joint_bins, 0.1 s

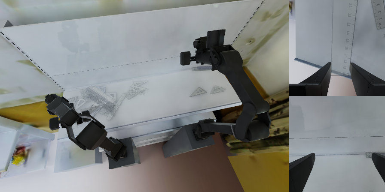R joints 0 71 75 -43 1 1, 362 -239 279, 78 -1 -63, -2 -100 0, 86. L joints 43 93 60 -49 -13 35, 192 473 52, -6 25 -97, 16 -95 -26, 25. Camera -85 118 754, 47 -10 -87, -21 -98 0

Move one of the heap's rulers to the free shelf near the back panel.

128 128 128 128 128 128 254 126 127 127 127 128 129 60
